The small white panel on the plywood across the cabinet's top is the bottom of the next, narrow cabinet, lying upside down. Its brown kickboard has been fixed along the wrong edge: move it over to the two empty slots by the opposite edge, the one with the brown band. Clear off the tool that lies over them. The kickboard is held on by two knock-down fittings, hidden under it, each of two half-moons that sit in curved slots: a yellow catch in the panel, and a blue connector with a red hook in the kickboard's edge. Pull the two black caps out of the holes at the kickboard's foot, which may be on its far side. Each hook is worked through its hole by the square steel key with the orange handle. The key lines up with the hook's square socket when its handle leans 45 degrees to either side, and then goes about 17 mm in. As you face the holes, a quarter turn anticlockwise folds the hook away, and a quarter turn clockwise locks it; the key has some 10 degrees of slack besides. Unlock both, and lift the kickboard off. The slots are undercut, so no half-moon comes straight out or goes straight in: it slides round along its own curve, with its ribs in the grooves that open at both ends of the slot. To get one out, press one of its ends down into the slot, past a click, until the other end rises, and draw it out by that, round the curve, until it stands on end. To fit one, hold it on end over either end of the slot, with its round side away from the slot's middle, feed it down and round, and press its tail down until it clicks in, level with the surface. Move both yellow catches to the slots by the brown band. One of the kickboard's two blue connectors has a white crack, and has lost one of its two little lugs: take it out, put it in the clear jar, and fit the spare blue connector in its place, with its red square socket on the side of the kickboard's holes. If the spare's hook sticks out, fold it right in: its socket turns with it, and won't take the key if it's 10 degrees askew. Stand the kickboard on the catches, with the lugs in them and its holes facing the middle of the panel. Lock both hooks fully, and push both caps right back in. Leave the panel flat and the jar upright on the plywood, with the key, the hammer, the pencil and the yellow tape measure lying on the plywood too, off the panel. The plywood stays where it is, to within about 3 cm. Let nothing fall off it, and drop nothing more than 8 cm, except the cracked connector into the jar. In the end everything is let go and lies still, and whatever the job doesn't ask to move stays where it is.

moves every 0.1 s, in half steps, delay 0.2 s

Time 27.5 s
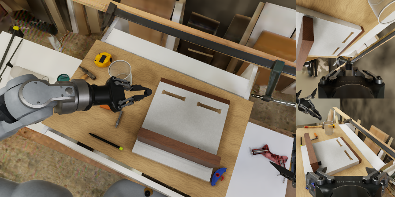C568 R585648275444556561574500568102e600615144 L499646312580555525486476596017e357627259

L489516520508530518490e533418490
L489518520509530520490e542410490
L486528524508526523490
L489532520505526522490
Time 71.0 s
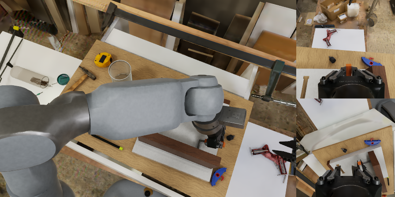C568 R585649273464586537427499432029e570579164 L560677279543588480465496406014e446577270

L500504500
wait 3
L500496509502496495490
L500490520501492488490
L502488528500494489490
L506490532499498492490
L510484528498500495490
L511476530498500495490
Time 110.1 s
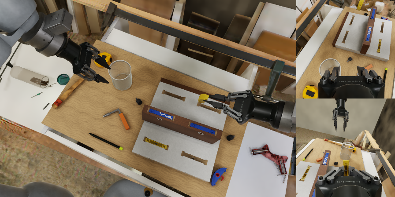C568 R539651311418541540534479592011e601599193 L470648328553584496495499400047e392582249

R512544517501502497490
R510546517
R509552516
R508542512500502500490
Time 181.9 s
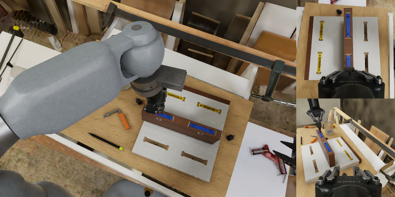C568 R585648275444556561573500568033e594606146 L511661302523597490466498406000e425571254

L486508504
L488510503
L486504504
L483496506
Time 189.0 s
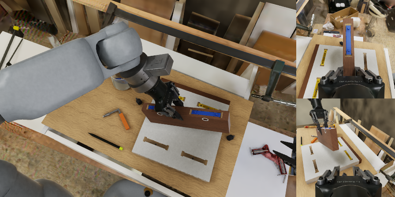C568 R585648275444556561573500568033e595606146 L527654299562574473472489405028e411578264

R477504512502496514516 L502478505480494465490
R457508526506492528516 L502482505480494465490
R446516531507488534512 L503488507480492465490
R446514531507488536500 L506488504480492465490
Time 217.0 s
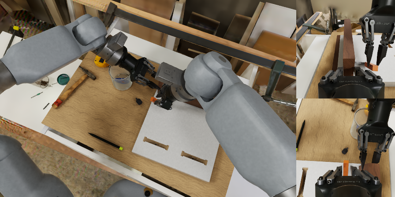C568 R504675317466592519532493594022e564582223 L514676331576557469464498407028e396605292

R490510498504500500500
R492510497506500499500
R494506496504500498478
R498502496500498500478
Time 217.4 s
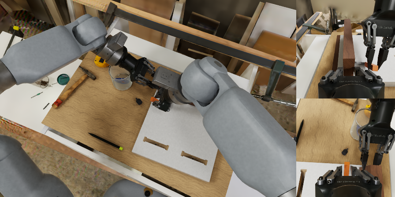C568 R503677318466591523533489594022e564582222 L514676331576557469464498407028e396605292

R500500500500500500487
R498500501500500500487
R500500500500500500487
R499500498
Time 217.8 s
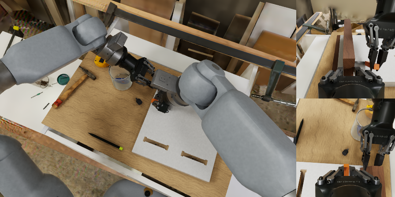C568 R503677317467591523532488594014e567582221 L514676331576557469464498407028e396605292

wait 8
R514486496505500515490
R525474493507498530490
R540470491508500538490
R544472491508502538490
R550478489508504538490
R552486488507504536490
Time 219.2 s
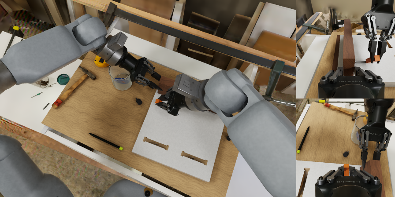C568 R507671315446580527532491594014e581588214 L514676331576557469464498407028e396605292

R552494490507504536490
R552502490506502537490
R554510489506504537490
R552516490505504535490
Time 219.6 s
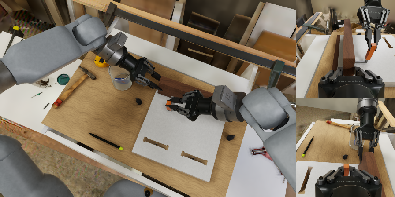C568 R515668312427561531534494594014e597598206 L514676331576557469464498407028e396605292

R548524490505504535490
R544530491505504531490
R534528493501504522490
R527528497500504515490
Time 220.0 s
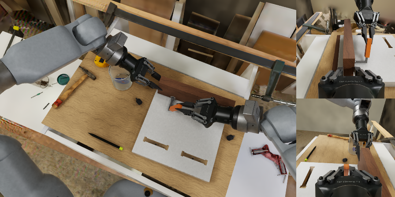C568 R522669310414539534536497593014e608611201 L514676331576557469464498407028e396605292

R523528498502504514490
R523530496502504514490
R519526498499504507490
R517526499498502505490
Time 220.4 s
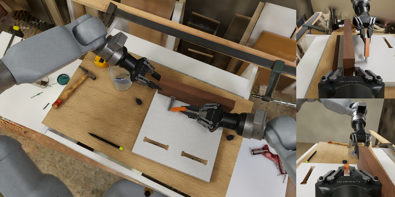C568 R525671309411527536537497593014e613618200 L514676331576557469464498407028e396605292

R518526501499502507490
R518530501499502512490
R518532501499504512490
R516528502498504505490
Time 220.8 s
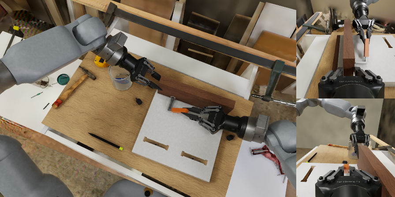C568 R526673308409520536537498593014e614622199 L514676331576557469464498407028e396605292

R512524503
R509520505
R509520505
R509520505
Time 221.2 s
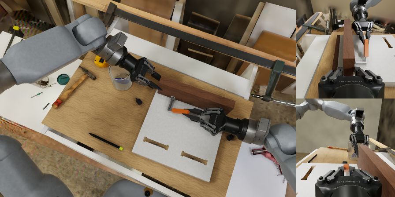C568 R527674308409517537537499593014e616624199 L514676331576557469464498407028e396605292

R509520505
R509518505
R509518505
R509520505
R509520505
R509518505
R509518505
R509520505
R509518505
R512522503491506500490
R516524502487508501490
R516524502489506500490
R512520501493504499490
R510518502
R510516502
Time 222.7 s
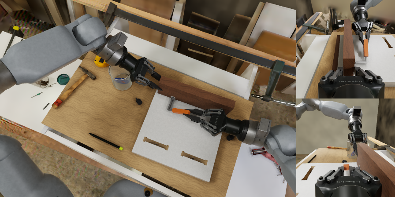C568 R528675308409518538539503592014e616624199 L514676331576557469464498407028e396605292

R510516502
R510516502
R508516503
R508514503
R508514503
R508514503
R508514503
R508514503
R508514503
R508514503
R508514503
R508514503
R508514503
R500502504495502489504
R492490506493502479500
R489488500494500481500
R489492494497500488500
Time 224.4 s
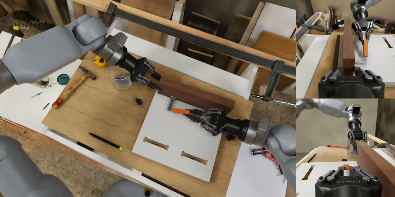C568 R528675308411525538540503591014e615622198 L514676331576557469464498407028e396605292

R491494489499500492500
R491496489497500493500
R495496494
R497496499
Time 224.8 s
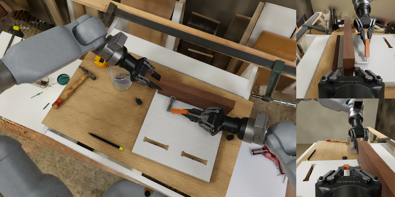C568 R526674307413533538541503591014e613618197 L514676331576557469464498407028e396605292

hold
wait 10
R486488504498498486500
R474476510493496470500
R461468515493496464500
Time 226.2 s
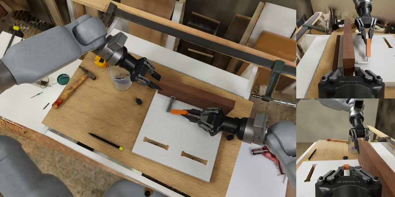C568 R526673307414536537541503591014e610613197 L514676331576557469464498407028e396605292

R457472517491498465500
R452482515490496463500
R450488516488496464500
R450498516488496464500
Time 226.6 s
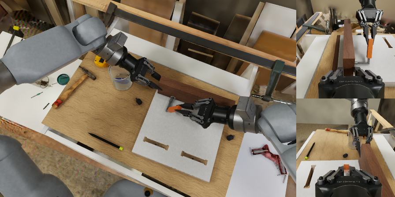C568 R518669310426560532540500592014e600600203 L514676331576557469464498407028e396605292

R450504516488496464500
R454512514488496468500
R459516512489498470500
R467520508489498474500
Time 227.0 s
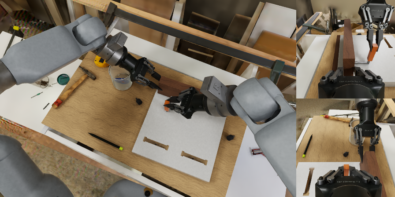C568 R509669313443578525538498593014e584589213 L514676331576557469464498407028e396605292

R470520507489498476500
R475518503491498480500e432478528
R477518497494498481500
R490506478495500489500
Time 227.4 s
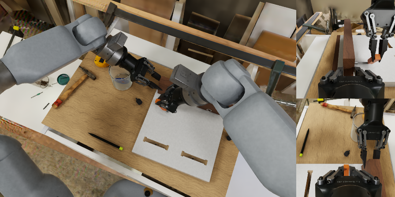C568 R504673315457588519537498593014e571583219 L514676331576557469464498407028e396605292

R495494460
R528488459
R554488465
R559492476
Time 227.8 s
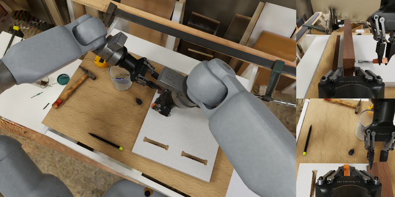C568 R504672309461591517536498593014e566580217 L514676331576557469464498407028e396605292

R557498476e518494461
R565500473e517496460
R556502479
R550504484
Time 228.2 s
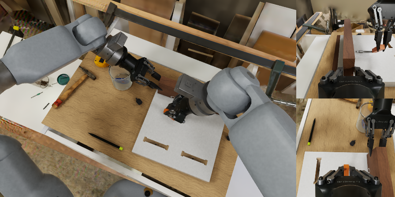C568 R516671305461591517536498593014e571580210 L514676331576557469464498407028e396605292

R547506483
R548506485
R530504489
R525504491
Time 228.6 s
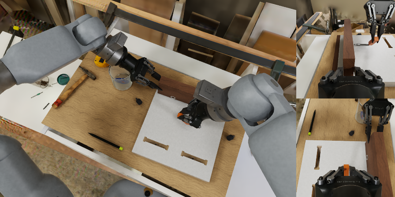C568 R525672302461591517536498593014e575580205 L514676331576557469464498407028e396605292

R525506491e501498488
R525506491e501498488
R520504491
R516504493
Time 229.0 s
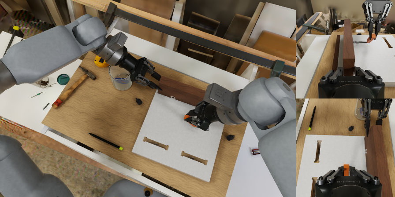C568 R530672301461591517536498593014e576581203 L514676331576557469464498407028e396605292

R515504495
R517504494
R517504494
R511504495
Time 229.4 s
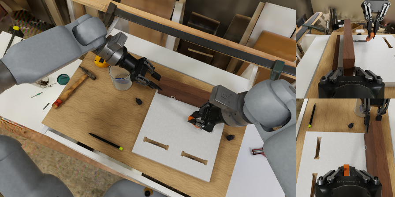C568 R533673300461591517536498593014e577581202 L514676331576557469464498407028e396605292

R505502496
R503502497
hold
hold
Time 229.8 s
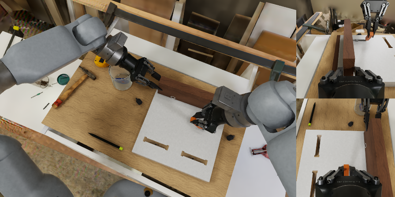C568 R534673299461591517537498593014e578581201 L514676331576557469464498407028e396605292

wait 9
R499500503502496499490
R501498506503492501490
R503498512
R506498517
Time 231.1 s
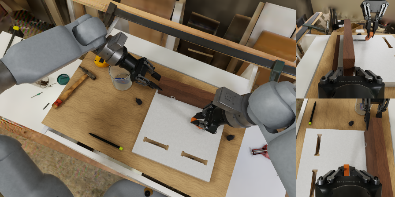C568 R534673299461591516534498594014e578581202 L514676331576557469464498407028e396605292

R504498518
R504498518
R503498516
R503500516
